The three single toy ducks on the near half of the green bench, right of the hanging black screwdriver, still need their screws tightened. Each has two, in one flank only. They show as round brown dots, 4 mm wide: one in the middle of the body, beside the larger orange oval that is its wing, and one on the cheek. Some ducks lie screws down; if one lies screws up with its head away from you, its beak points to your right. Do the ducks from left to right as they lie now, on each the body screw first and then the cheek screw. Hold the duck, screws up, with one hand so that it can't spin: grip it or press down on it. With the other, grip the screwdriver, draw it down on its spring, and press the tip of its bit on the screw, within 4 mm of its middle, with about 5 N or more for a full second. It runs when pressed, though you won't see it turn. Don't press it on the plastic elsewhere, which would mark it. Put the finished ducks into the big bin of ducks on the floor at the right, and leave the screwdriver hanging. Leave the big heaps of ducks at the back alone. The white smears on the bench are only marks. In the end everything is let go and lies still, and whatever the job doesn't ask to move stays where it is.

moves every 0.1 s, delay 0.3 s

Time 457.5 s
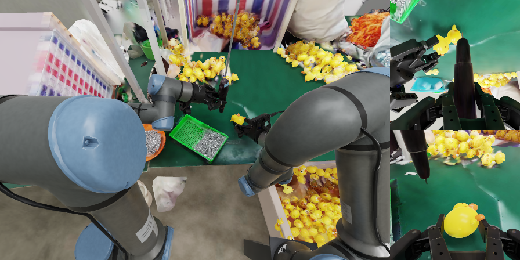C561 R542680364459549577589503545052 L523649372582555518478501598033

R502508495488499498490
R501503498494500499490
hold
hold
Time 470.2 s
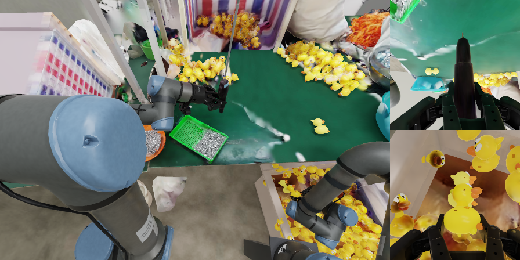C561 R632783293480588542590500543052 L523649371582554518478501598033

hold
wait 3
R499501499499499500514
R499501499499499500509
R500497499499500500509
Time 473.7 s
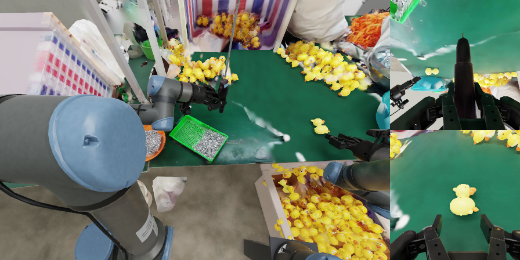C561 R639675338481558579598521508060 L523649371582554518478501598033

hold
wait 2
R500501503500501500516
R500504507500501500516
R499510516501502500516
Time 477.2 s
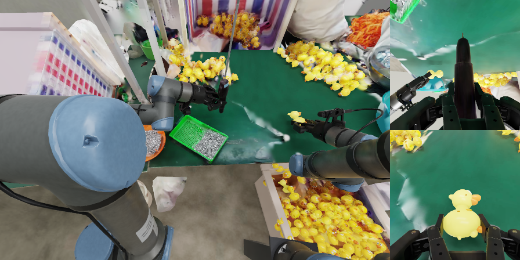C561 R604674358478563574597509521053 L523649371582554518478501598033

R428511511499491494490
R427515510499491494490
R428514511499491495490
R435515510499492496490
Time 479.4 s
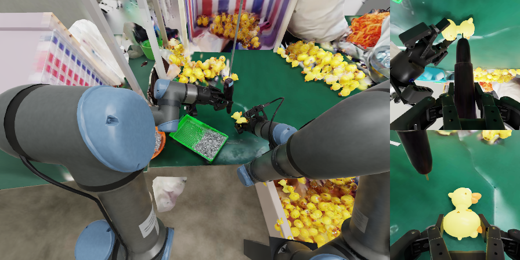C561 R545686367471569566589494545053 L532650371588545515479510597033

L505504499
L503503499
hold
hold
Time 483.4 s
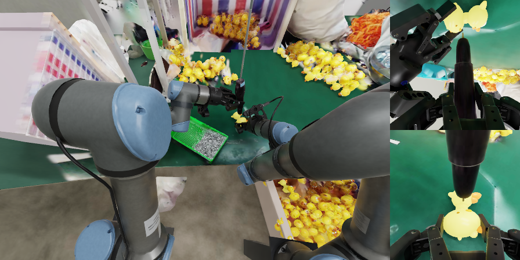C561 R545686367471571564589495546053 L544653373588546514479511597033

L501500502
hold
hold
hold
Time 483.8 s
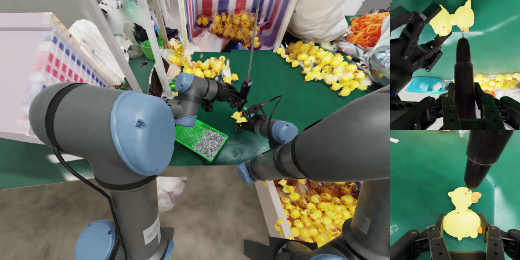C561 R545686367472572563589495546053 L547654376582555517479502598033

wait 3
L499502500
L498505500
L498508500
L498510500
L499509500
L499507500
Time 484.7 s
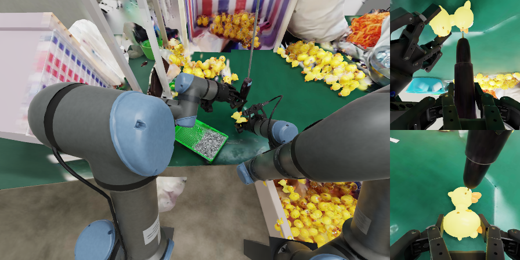C561 R545686367472572563589495546053 L546654375581556517479501598033

L500505500
L500504500
L500504500
L499504500
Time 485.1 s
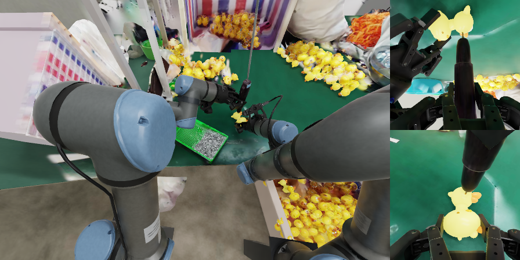C561 R545686367472572563589495546053 L546656375582555517479501598033

L499504500
L500504500
L500504500
L500504500
L499504500
L499504500
L499504500
L500504500
L500504500
L499504500
L499504500
L499504500
L499499500
L499495500
R501500499 L491488498
R501498498 L484483497
R504491495 L468484494501500498490
R507483491499501500490 L459489493501500497490
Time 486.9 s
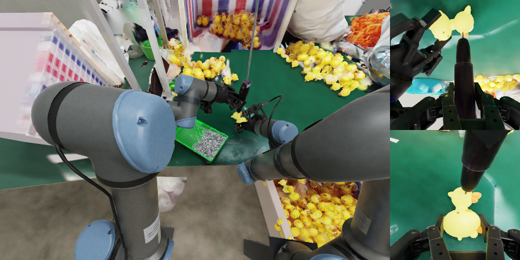C561 R545686367472572563589495546053 L546655375581556517479502598033

R518475483498502500490 L454494492501500497490
R526472475497502500490 L458495493
R541477464496502500490 L470497494501500499490
R549482458495503500490 L479497497
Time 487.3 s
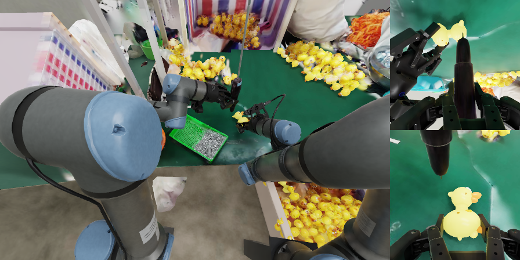C561 R546683366472573563589494546053 L536651374582554517479501598033

R560491450494504500490 L491498498
R563494447494504500490 L495498500
R566497445494503499490
R566497445494503499490
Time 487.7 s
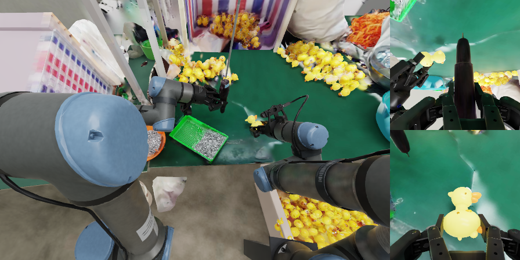C561 R559676354474576560590497543053 L524650371583553518479501598033

R567497445494504499490
R567497445494504499490
R566497445494504499490
R566497445494504499490
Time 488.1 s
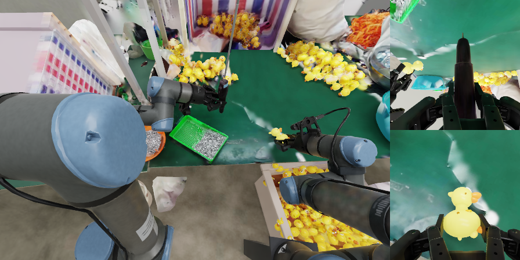C561 R586674332478581554592499539053 L523650371583553518479501598033

R566500447494504499490
R566503450495504499490
R564516459495504499490
R563528466495504499490
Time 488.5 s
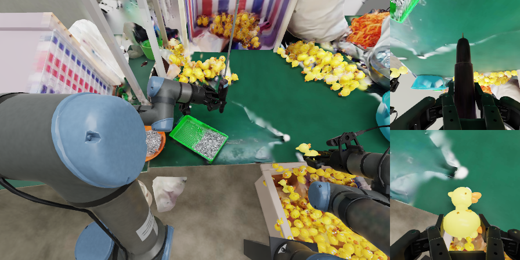C561 R610673312482586548594501534053 L523650371583553518479501598033

R561546477494504499490
R560556483494504498490
R559564488494505498490
R560565488494505498490
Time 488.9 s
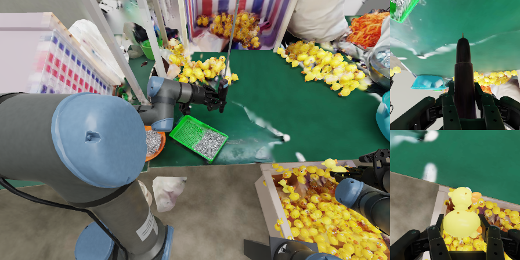C561 R633680297485589543596502529053 L523649371583553518479501598033

R560566488494505498490
R559565489495504498490
R556566489495504498490
R555567490495504498490
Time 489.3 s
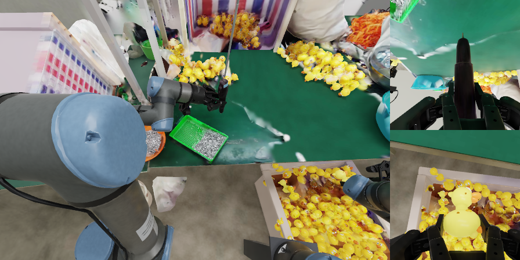C561 R652700293489592538597502523053 L523649371583553518479501598033

R549569491496503499490
R546570492496503499490
R539570492497502499490
R536571493497502499490
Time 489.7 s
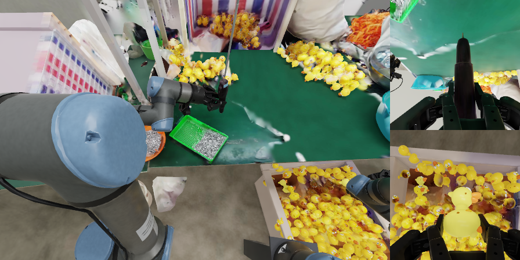C561 R675727288493595531598501518053 L523649371583553518479501598033

R529566494
R524562496499501499490
R515548497
R509539498
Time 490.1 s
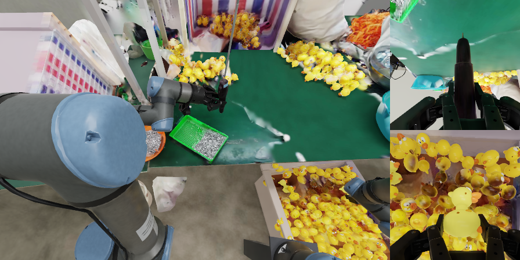C561 R689752285495596528599501515053 L523649371583553518479501598033

R504524499
R501516500
R500506500
R500502500
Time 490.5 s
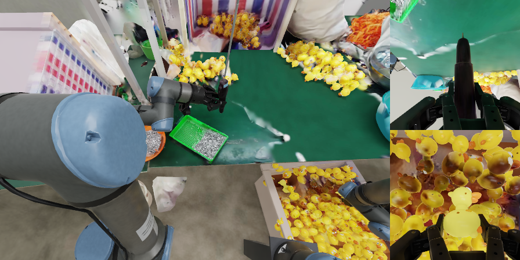C561 R695770284496596527599500514053 L523649371583553518479501598033

hold
hold
R501502501
R501504502
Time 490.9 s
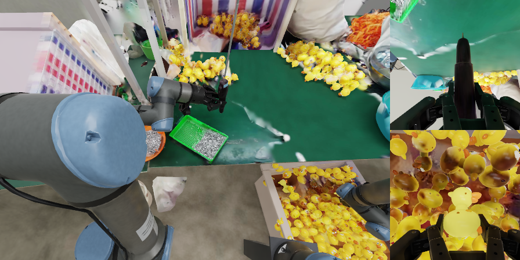C561 R695772284496596527599500514053 L523649371583553518479501598033

R501507502
R500507501
R500508501
R500508502
R500507502
R500507501
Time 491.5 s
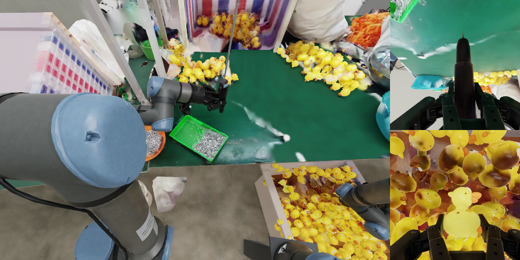C561 R695775284496596527599500514053 L523649371583553518479501598033

R499506501
R500506501
R500504501
R500504501
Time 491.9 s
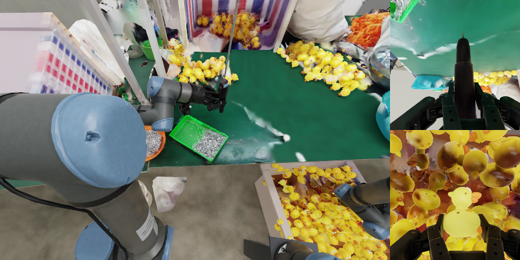C561 R695777285496596527599500514053 L523649371583553518479501598033

R499503500
hold
hold
hold
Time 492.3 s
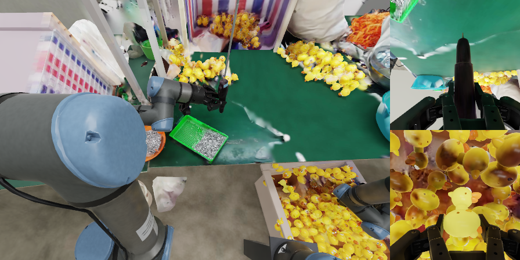C561 R695779285496596527599500514053 L523649371583553518479501598033

R500500500500501500514 L500500500500500500538
R500500500500500500509 L500500500500500500538
R500498500500500500509 L500500500500500500538
R499497500500500500506 L500500500500500500528
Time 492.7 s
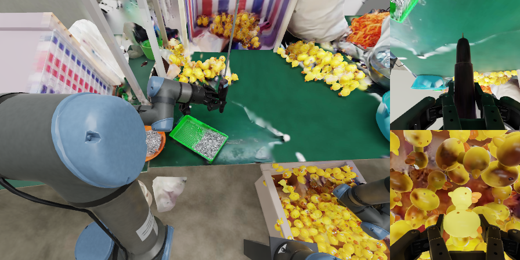C561 R695779285496596527599500514053 L523649371583553518479501598033

R499490500 L500499500500500500516
R500483501 L499499499
R501470502 L493495498
R501463501 L486492497
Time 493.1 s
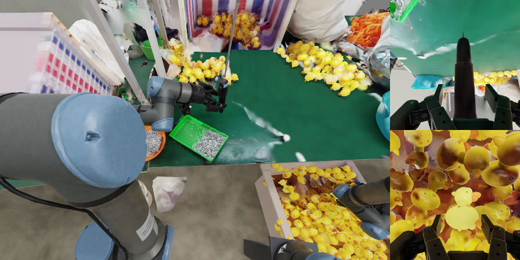C561 R695779285496596527599500514062 L523649371583553518479501598068

R501457501 L477486494
R501456501 L471483493
R501465501 L469481492
R501475501 L470483492
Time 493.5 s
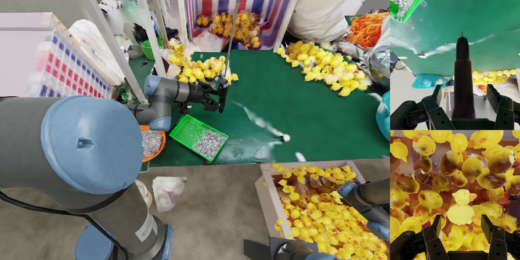C561 R695768285496596527599500514062 L520647371583553518479501598070

R500489500 L478488494
R500494500 L484492496
R500499500 L493497498
L497499498
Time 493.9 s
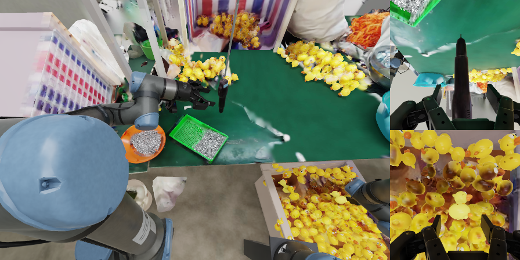C561 R695757285496596527599500514062 L509640368583553518479500598070

hold
hold
hold
hold
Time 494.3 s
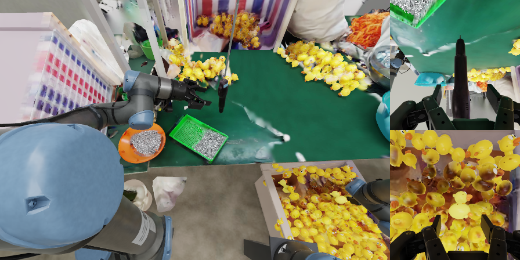C561 R695757285496596527599500514062 L506639368583553518479500598070

hold
hold
hold
hold
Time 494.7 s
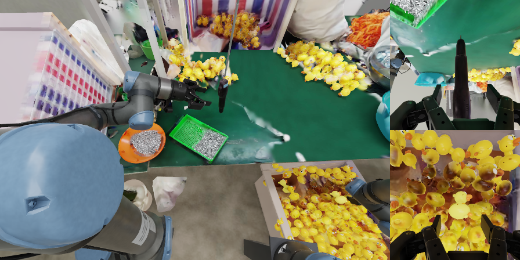C561 R695757285496596527599500514062 L506639368583553518479501598070

hold
hold
hold
hold
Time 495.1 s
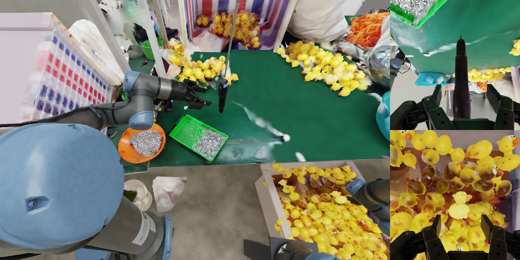C561 R695757285496596527599500514062 L506639368583553518479501598070

hold
hold
hold
hold
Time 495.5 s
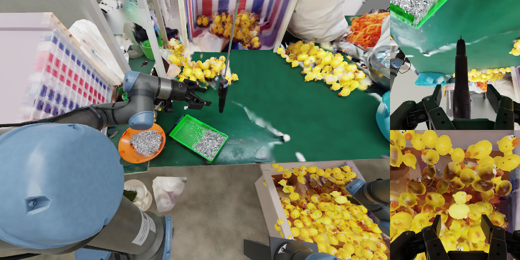C561 R695757285496596527599500514062 L506639368583553518479501598070

done
